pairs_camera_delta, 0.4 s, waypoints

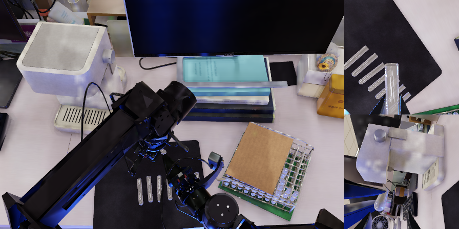R -10 109 770, -58 -68 45, 19 43 88, 31. L -44 71 771, -8 28 96, 53 -80 28, 10. Camera 866, -4 -54 -84

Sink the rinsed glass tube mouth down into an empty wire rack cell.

R: position x=+2 y=-7 z=-5 rotation rx=+1.0 ry=-1.5 rz=+3.7 grip=+1 | L: position x=-5 y=+5 z=+1 rotation rx=-1.4 ry=-1.3 rz=+1.0 grip=-5
